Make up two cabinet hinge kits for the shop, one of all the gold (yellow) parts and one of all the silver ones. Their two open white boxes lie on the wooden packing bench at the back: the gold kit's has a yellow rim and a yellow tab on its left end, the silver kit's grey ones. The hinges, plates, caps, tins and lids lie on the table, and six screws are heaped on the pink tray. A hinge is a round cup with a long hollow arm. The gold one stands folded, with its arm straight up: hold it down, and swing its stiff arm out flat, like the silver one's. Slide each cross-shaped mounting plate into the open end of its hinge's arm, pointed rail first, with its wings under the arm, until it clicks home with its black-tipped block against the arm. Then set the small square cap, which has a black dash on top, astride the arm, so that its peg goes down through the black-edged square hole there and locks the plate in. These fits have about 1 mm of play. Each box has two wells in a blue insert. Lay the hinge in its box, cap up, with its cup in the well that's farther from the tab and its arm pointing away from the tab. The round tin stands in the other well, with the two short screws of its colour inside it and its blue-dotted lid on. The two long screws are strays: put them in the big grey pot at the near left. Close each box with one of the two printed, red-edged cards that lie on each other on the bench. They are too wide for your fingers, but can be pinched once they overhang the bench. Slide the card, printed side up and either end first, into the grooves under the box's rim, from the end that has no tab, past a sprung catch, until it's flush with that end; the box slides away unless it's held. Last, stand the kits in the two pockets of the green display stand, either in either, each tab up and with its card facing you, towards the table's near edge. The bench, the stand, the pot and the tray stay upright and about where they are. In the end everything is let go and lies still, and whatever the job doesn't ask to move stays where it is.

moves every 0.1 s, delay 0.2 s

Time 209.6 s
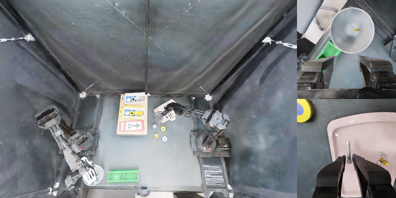C563 R548769347494600503453495588009 L425735242509599488565485425043

R479471471504505511491 L525493514493488492500
R479472470503506511491 L526493514493488492500
R480473471503506511491 L526493514494488492500
R480473470502506511491 L527493515494488492500
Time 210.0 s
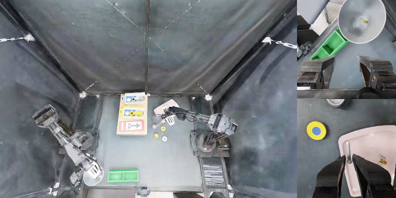C563 R542761338484598508462487592009 L433734246518597482572474435043

R479472470501506512491 L528493516494488492500
R480473470500505512491 L529493516494488492500
R480473470499505512491 L530492517495488492500
R479473469498506512491 L531491518495488492500
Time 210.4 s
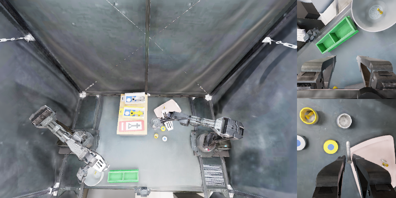C563 R536753328474596511472482594009 L443732252530593479577464448043

R480474469498506512491 L531492518496488492500
R479473468497505513491 L533491519496488491500
R479473468496505513491 L535491520496488491500
R479474469495505512491 L536491521496487491500
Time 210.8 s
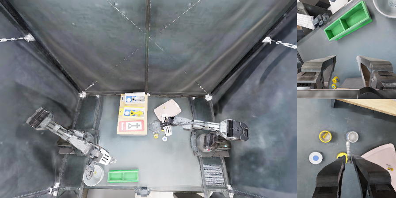C563 R530746317463592510482482597009 L453729258541589479580454460043

R479473469494505512491 L537491521497488491500
R477470468494505513491 L538489521497488490500
R476468468493505513491 L539486521496489490500
R477469471493505512491 L541484521496489489500
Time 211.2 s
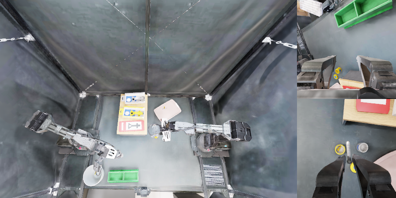C563 R524740306453588507491487599009 L464728266551584483580446472043

R478471474494504511491 L542484521497490489500
R479471475494504511491 L541484521497490489500
R483476481495503509491 L540484521497491489500
R486479486497501507491 L541483522498491489500
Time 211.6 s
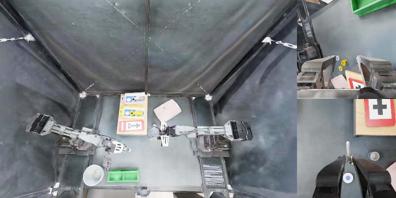C563 R519734296446584504500496600009 L477726273561578487576438483043

R488481490498501506491 L540482522498492489500
R490484494499501505491 L538483521498492489500
R492487496500500504491 L535483519498493490500
R493488497500500504491 L531484516498495491500
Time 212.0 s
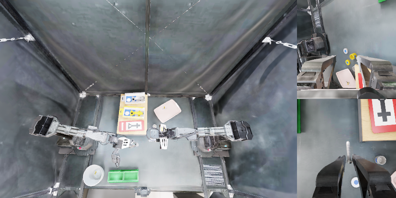C563 R516731292442582502502500600009 L489724281569572492571430491043

R493488498500500504491 L526484514498495492500
R493489498500500504491 L522485512498496493500
R493489498500499504491 L518486509499497493500
R495491498500500503491 L516486508499497494500
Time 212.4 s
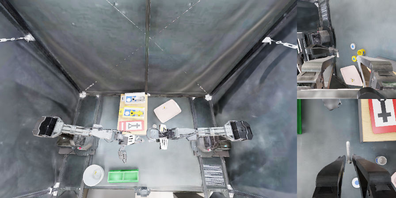C563 R516730292442581502503500600009 L498722286574567496566425495043

R497494499 L514486506499498494500
R499496499 L513486506498498494500
R499498500 L513487506498497495500
L513486506499498495500
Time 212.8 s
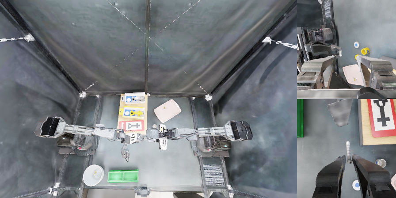C563 R514728291440580502502500600009 L502721288577564497564423496043

L512486505499498495500
L509486504499498495500
L507488503499498496500
L505488502499499496500
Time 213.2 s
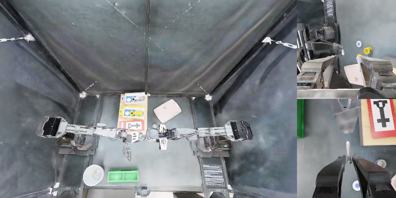C563 R514728291439579502502500600009 L504721290578563498563422497043

L505488501499499497500
L505488501499499497500
L505488501498499497500
L503491501498499497500
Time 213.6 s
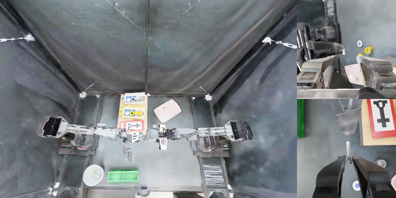C563 R514728291439579502502500600009 L505721290579562498562421497043

L502493501
L501496501
L500497500
L500497500
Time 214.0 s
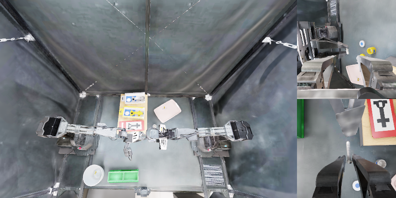C563 R514728291439579502502500600009 L506719290580560498560420499043

L500498500
L500498500
hold
L500498500
hold
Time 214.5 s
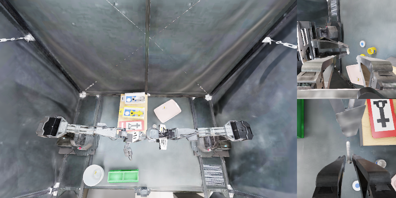C563 R514728291439579502502500600009 L506718290580560498560420499043

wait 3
L506506500
L511509500
L511511500
L510513500
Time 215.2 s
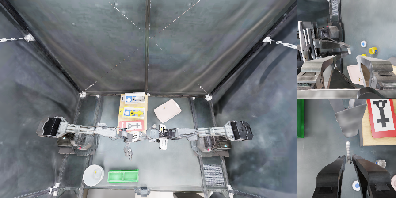C563 R514728291439579502502500600009 L507718290581559498559419499043

L510512500
L510512500
L509511500
L507509499
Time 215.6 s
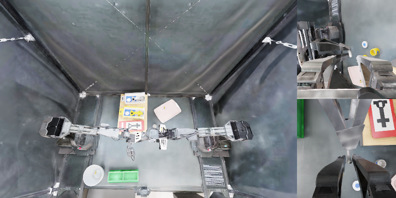C563 R514728291439579502502500600009 L510720290581559498559419498043

L506509500
L507509500
L507510500
L505509500
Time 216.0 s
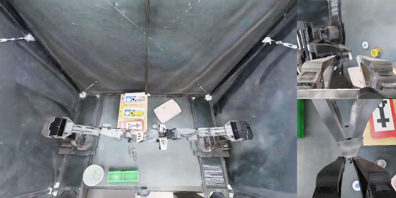C563 R514728291439579502502500600009 L513722290581559498559419498043

L503506500
L501505500500499502460
L501505500500499502460
L500506500499500502471
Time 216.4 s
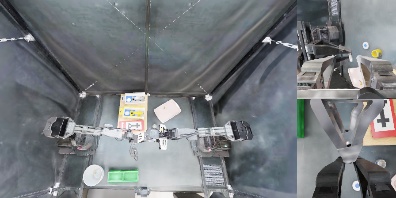C563 R514728291439579502502500600009 L514723290581559498559419498036

L501503498499500500491
R499502500 L502501498
R499502500 L502501498
R499502500 L502501498
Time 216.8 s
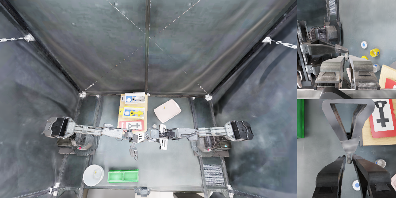C563 R514727291439579502503500600009 L514724291580560499560420498005

R499502500 L502501498
R499502500 L502501498
R499502500 L502502498
R499502500 L502502498
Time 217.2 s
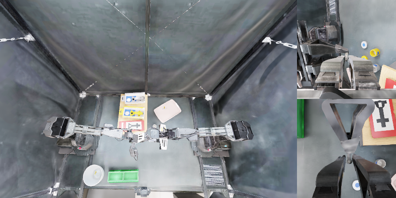C563 R514727291439579502503500600009 L514724291580560499560420498005

R499502500 L501502498
R499502500 L501502498
R499502500 L501502498
R499502500 L501502498
R499502500500500500515 L501502498
R499502500500500500515 L501502498
R499502500500500500512 L502501498
R500502500 L500503498
L499504499
L499503499
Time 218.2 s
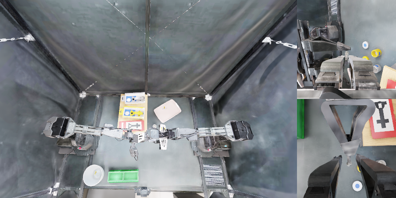C563 R514727291439579502503500600023 L514723290581559499559419498005

L499502499
L499502499
hold
R508497500 L493496500
R516496500 L486492500
R520495507500502500500 L477489496500501500496
R521497515500504500500 L472490491500503500496
